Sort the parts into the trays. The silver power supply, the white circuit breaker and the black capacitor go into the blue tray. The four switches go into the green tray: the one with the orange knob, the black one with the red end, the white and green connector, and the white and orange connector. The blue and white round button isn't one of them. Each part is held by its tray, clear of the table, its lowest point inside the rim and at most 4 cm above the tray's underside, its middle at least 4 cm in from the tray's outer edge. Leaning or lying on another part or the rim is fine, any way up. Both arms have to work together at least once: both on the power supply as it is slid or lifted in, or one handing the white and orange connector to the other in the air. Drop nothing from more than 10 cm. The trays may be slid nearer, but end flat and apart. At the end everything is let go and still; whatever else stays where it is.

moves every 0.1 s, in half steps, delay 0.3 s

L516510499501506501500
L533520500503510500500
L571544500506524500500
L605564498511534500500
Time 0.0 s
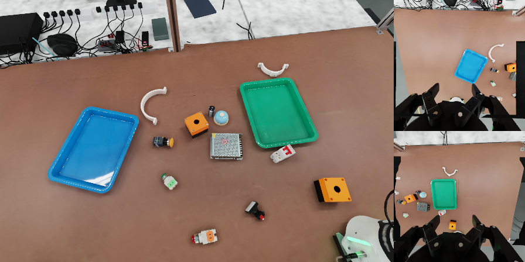C565 R628567366500600493599501513090e635512253 L365565330499600491599503517089e375512219

L639584491514546500460
L656594480516552499460
L664596470517556498460
L661596467519558496462
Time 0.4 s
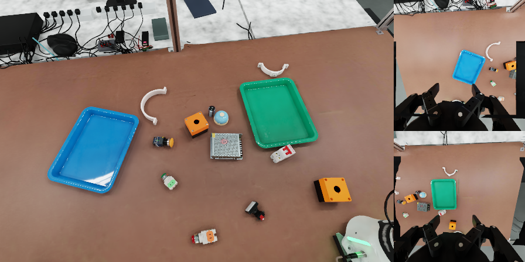C565 R628567366500600493599501513090e635512253 L375571333498600493600502507089e376512218

L657596469520558495479
L654594471519558494485
L652594473517558492500
L652594475517556492500
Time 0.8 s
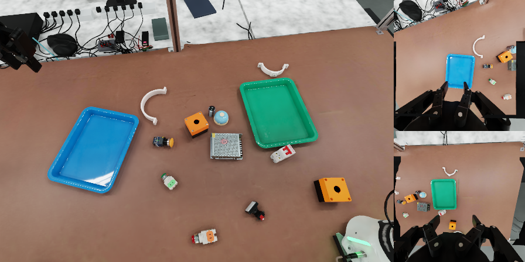C565 R628567366500600493599501513090e635512253 L402587333498600501598502480039e380511214

L655594481516556491500
L659598488513556491500
L663602496510558488500
L666604501510558488500
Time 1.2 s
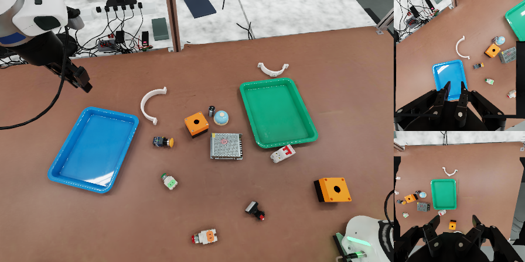C565 R628567366500600493599501513090e635512253 L426602330503599510588502453032e383511213

L667606503509558486500
L668606504509558486500
L668604507509558486500
L669600511510558488500
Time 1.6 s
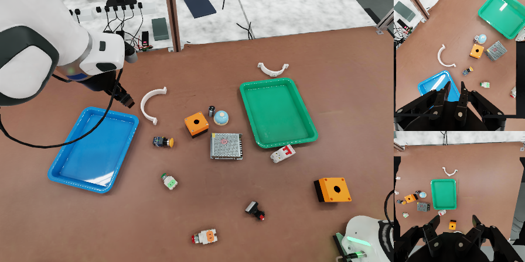C565 R628567366500600493599501513090e635512253 L451617328512598514572501431032e386513220

L674598516509558486500
L679598519508560485500
L680600520506560483500
L683600523506558483500
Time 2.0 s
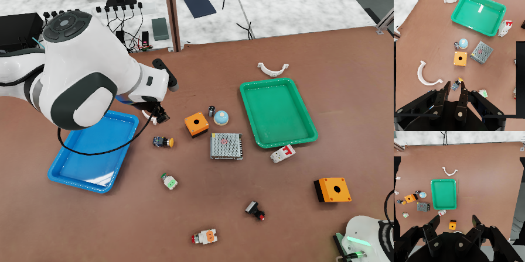C565 R628567366500600493599501513090e635512253 L475633326522597513550500414032e392520234

L683604523505558482500
L682606522505556482500
L663602523503550483500
L642598523502542485500
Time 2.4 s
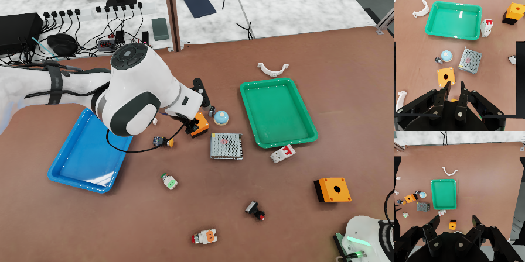C565 R628567366500600493599501513090e635512253 L500648325532594507524499403032e399533251

L601580523503530489500
L566564523502520493500
L536534521502512496500
L519508518503508497500
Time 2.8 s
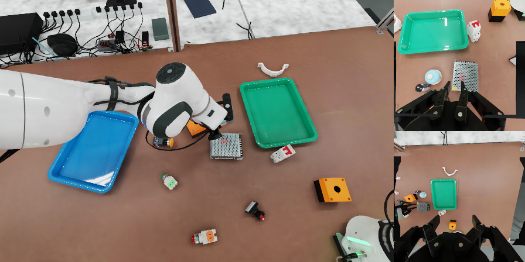C565 R628567366500600493599501513090e635512253 L522664325540592499500499400032e409552263

L511492512503506500500
L507486507503506500500
L507486504503506500500
L506490503501506501500
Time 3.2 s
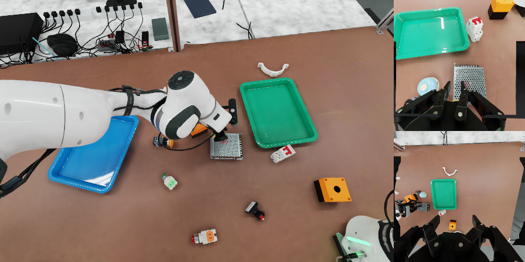C565 R628567366500600493599501513090e635512253 L527672327542591497496499400032e412562266

L504492502
L501496501
hold
hold
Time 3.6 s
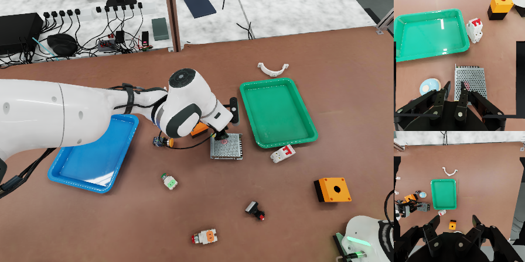C565 R628567366500600493599501513090e635512253 L528670327542591497495499400032e413562266

hold
hold
hold
hold
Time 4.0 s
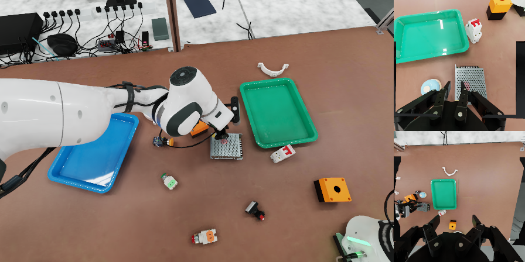C565 R628567366500600493599501513090e635512253 L528669327541591497493500400032e413562266

hold
hold
hold
L517500501
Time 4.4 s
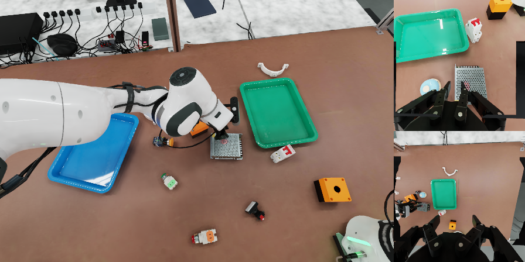C565 R628567366500600493599501513090e635512253 L528670327541591497493499400032e412563266

L533500500
L562500499500498500500
L588502500500496500500
L599504501501494501500
L600508505501490501500
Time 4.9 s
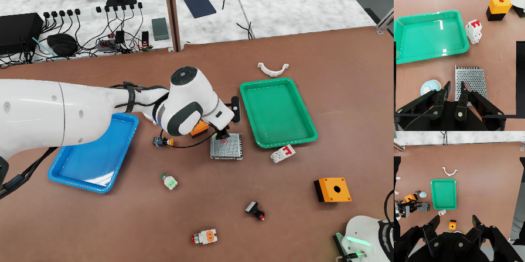C565 R628567366500600493599501513090e635512253 L529669327542591496493499400032e414564266

L576510508503490503500
L555508512503490503500
L531506512503492503500
L514502512503494503500
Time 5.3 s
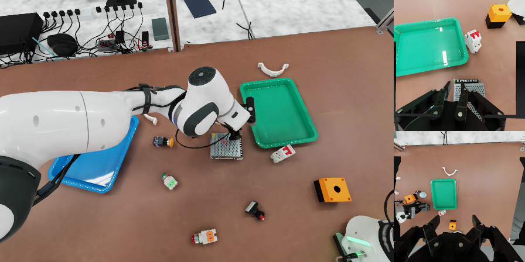C565 R628567366500600493599501513090e635512253 L542669326543590496493499400032e421571264

L508504512503494503500
L507510507501494504500
L511520506501494504500
L515528505501496504500
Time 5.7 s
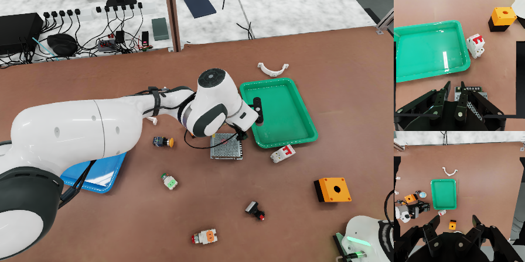C565 R628567366500600493599501513090e635512253 L547670327543590496494499400032e425577263

L517530503503496503500
L515528502503496503500
L513520502506496503500
L510510502506498503500
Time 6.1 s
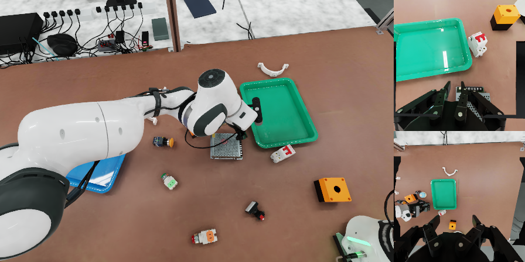C565 R628567366500600493599501513090e635512253 L547673328543590496495498400032e426580263

L510502502506498503500
L508496500
L506496500
L504496499
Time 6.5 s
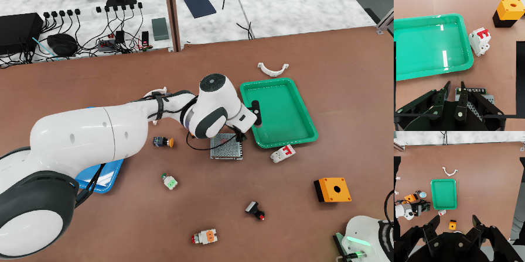C565 R628567366500600493599501513090e635512253 L548677328543590496495498400032e427583262

L503496497504498502478
L502496496504498502478
L502500496504498502480
L502502496
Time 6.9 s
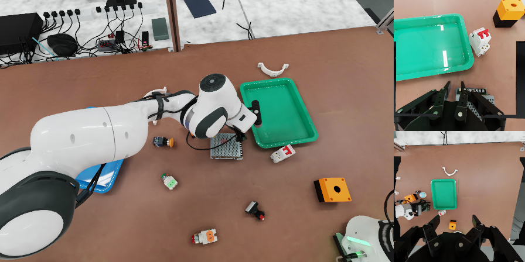C565 R628567366500600493599501513090e635512253 L548677328543590496495498400031e427584262

L500508497
L500512497
L500512497
L502510496
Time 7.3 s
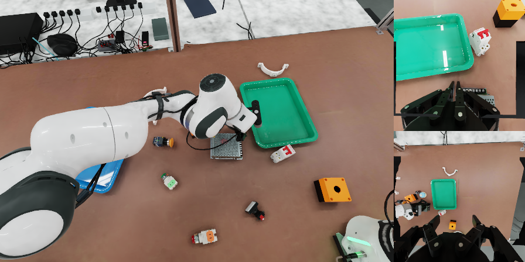C565 R628567366500600493599501513090e635512253 L548677328543590496495498400010e427584262

L502506496
L502502496
L502498496
L502498496
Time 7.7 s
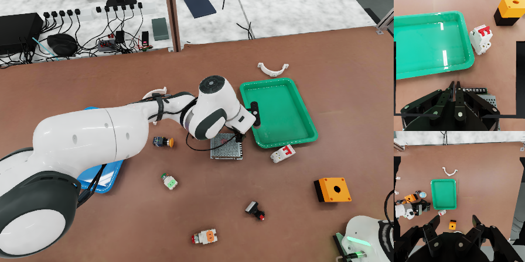C565 R628567366500600493599501513090e635512253 L547679328543590496496498400010e427584262

L502498496
L502498496
L500498494
L500498494
L497496494
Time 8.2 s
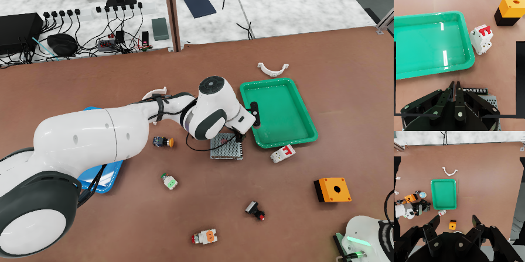C565 R628567366500600493599501513090e635512253 L547679328543590497496498400010e427585262

L496492496
L494492497
L494492500
L496494498
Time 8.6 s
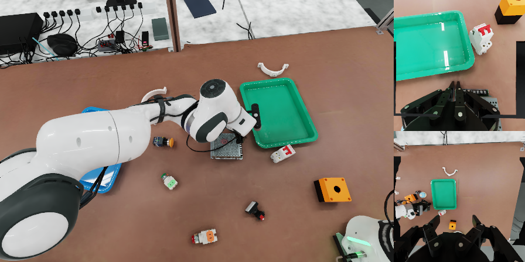C565 R628567366500600493599501513090e635512253 L548680328543590498495500400010e428585262

hold
hold
hold
hold
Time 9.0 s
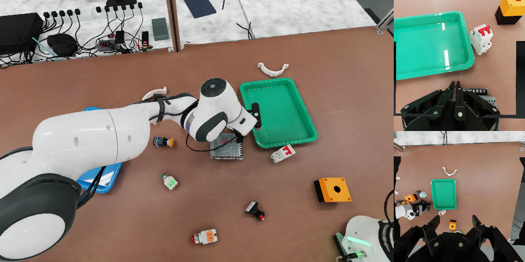C565 R628567366500600493599501513090e635512253 L547679328542591499496500400010e428583262

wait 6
R491512487500498500500 L503502497500500500491
R481524474500496500500 L503502497500500500491
R457554442501488501500 L503502497500500500491
R434576411503482500500
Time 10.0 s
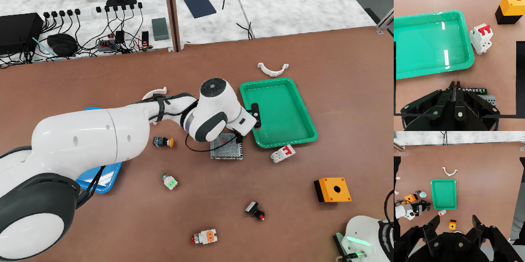C565 R628567366500600493599501513090e635512253 L547679328542591499496500400009e427583262

R412596377506478500493 L501486499
R405608351507474502493 L500472497
R404614338508474500494 L476450486
R407618333510474502500 L454430477500502500496
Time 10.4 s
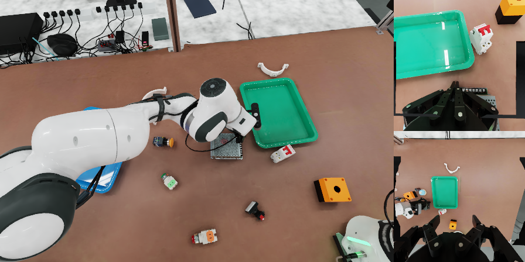C565 R622575361501600491598501518090e635512249 L547679328542591499496500400004e427582262

R407618335510476502500 L409420459499504499496
R406620338510476505500 L370420443500506500496
R406618344508478506500 L338434429499506501496
R406618347508478506500 L319450417500508503496
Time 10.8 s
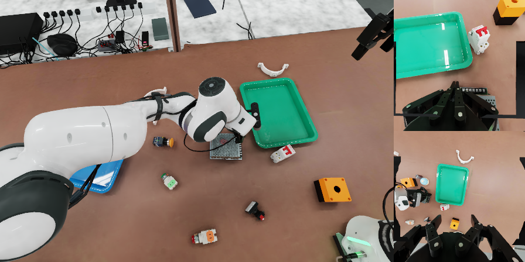C565 R606593342503600492595500532083e635510233 L545676326542591498496500400004e425577263

R407616351508480506500 L310460414501510501496
R406614352508480506500 L312464416503512500496
R407614354508480506500 L314466430504512499496
R407612357507480504500 L318464446504512499496
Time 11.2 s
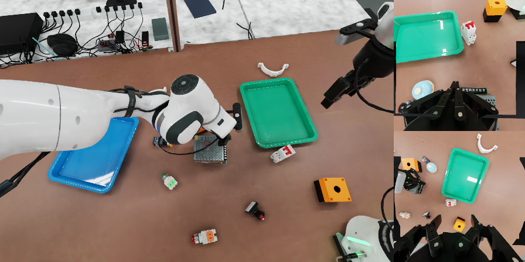C565 R592612320503600494589500546083e638512220 L526669320542591496495498400004e410558265

R409612358507480504500 L320460468506510497496
R409610361507480504500 L324458487506510497496
R406614364507478504500 L328456513507510496496
R403618366504478504500 L333458530509510497496
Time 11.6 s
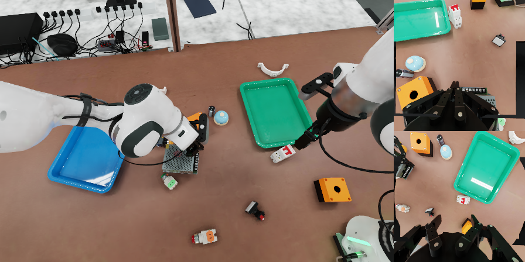C565 R577631299502600495582501557083e639513215 L499668310541591493490497401004e391543263

R400626369501480504500 L341458550509510497496
R397632369498480504500 L349460564507510499496
R406632382496484501500 L360458582506510497496
R417628394493486501500 L368458596506510497496
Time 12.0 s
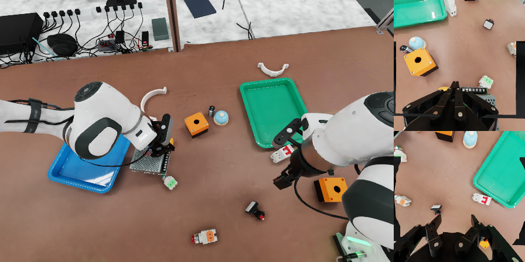C565 R563647279501600501574498568083e637512218 L471666310541591491486497401004e373536259

R439606429493490501500 L373464607507510496496
R453586456491496503500 L380468618507510496496
R468554483494500503500 L394486621506510495496
R477528496 L404508620506510495496
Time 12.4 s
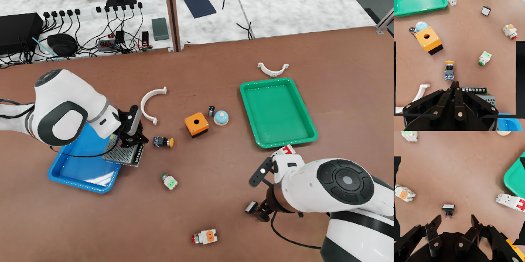C565 R552665262501600503566497575083e623512231 L447665318540591489482496402004e359534255

R483510502 L434538602506508492496
R488498505 L459560585506506492496
R493496507 L488562563506506492496
R494496505 L505556553504506493496
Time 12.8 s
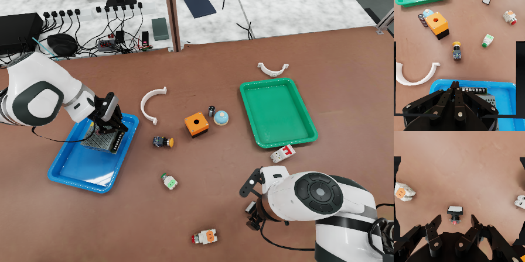C565 R548674257501600499565500576083e614514244 L427665330538592489479497402004e352536254

R496498507 L517536550507504493496
R497498506 L517520550510504496496
R498498504 L511510550511504498496
L505504547510504499496
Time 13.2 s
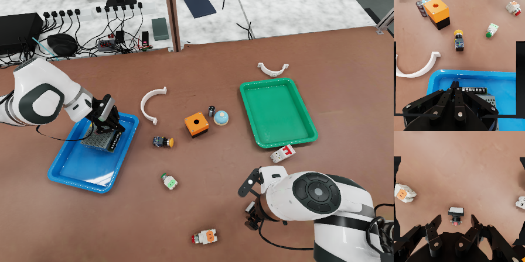C565 R547674257500600499565500576083e613514245 L422674333540591486478495403004e348543259

L503502547510504499496
L503504547510504499496
L503502544510504499496
L503502544510502499496
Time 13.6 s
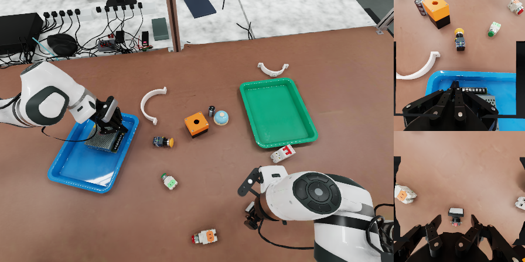C565 R547673258500600500565500576083e613514245 L423677334541590486478495403004e348546261

L503502544510502499496
L503502544510502499496
L503502544510502499496
L506500538509502497496
L506500527506502497496
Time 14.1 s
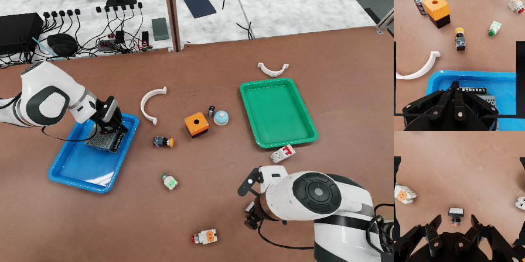C565 R547673258500600500565500576083e613514245 L423677334540591487477496403004e348546261

L505500514
L501500504
hold
L499498496
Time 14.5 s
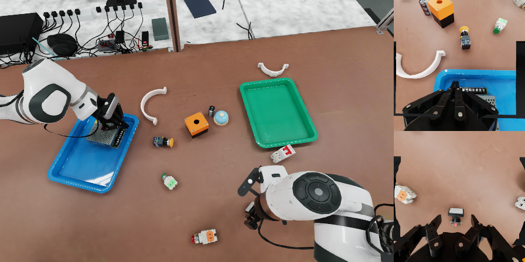C565 R547673258500600500565500576083e613514245 L423677339541591490477500403004e348548262

L499498496
L499498496
L499498496
L499498496
L499498496
L499498496
L499498496
L499498496
L499498496
L499498496
L499498496
L499498496
L499498496
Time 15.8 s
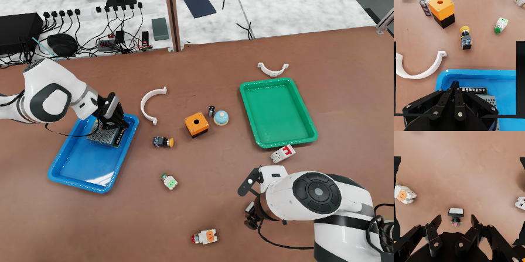C565 R547673258500600500565500576083e613514245 L424678340541591490476500403004e348549263

L499498496
R499508499500504500500 L499498496500500500514
R496516498500510500500 L499496496500500500511
R493532498500510500500 L499496496500500500511
R490546495497510500500 L500496497
R489556485494506500500 L501480499
R488562478490504498500 L503462497
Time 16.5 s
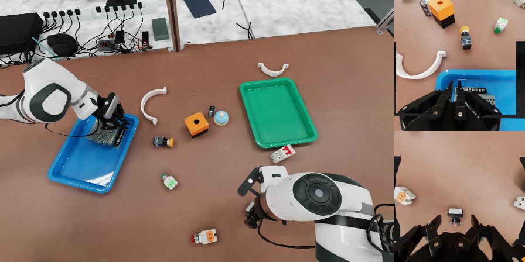C565 R547673259500600502567499574083e613515246 L424677340541591490476500403015e348549263

R488558478490502498500 L511426498
R489552480490502498500 L517394495
R489538483492502500460 L554388499494496503540
R493528484493500498460 L588392503494494503540
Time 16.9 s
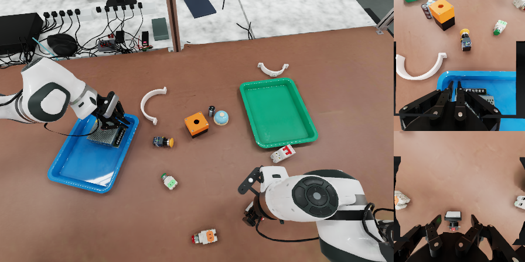C565 R547677260499600503569498572083e610516250 L425675340542590491476501403014e348547262

R495520486494500500460 L633424513494490503540
R496516487496500498460 L666452525494488503535
R498514486496500498460 L688476538493488501521
R498514486496500498460 L696492549493486498508
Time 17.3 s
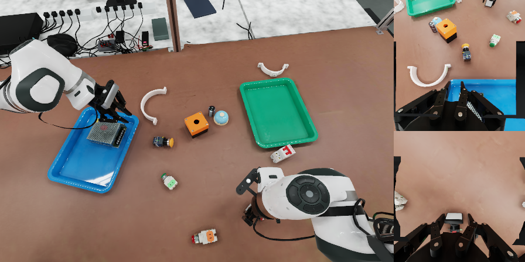C565 R547681259499600501570499572059e607518254 L432660340542590492475503403037e351541258

R499492490496498498460 L696502558494486497500
R499472496496498498460 L696512563493486496500
R494448541496484498490 L696520566492486494500
R495428592500470497490 L696526566492486494500
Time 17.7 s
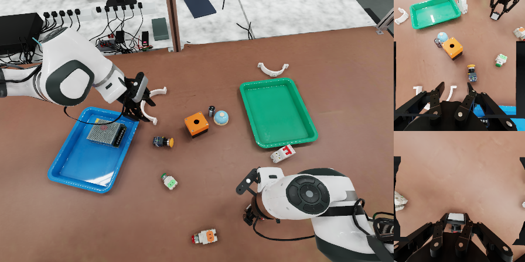C565 R546681259499600501570499572051e607518254 L459654342541591493478502402065e365541262

R495428650503456497490 L693538566492486497500
R492438682503448497490 L690548566493486498500
R493458692499444499490 L663570561494488500500
R495474691494440497490 L640588556494488500500
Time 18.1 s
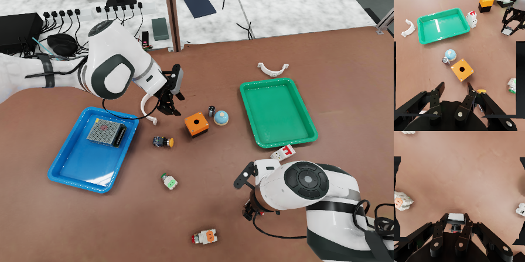C565 R545674266499600500564501577051e611516252 L487652347544590494482503402065e382550269

R522488685492438497490 L589596545494490503500
R543500678490436498490 L548596537494492503500
R575514668489436497490 L517576530496492504500
R598522660490436498490 L503552524496494504500
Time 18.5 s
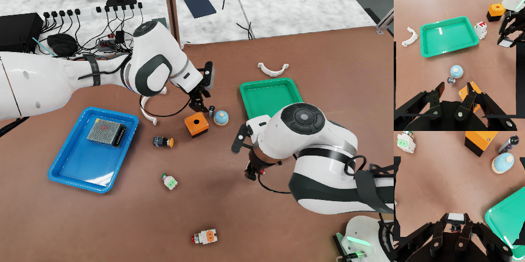C565 R546664296500600504540496591051e617515254 L511656351546589495485502401065e399564273

R601540644490440498490 L499534517497496506500
R596554629490444498490 L501524510498498507500
R567580596490456498490 L504522504500498506500
R540600566489466500490 L506526503500498506500
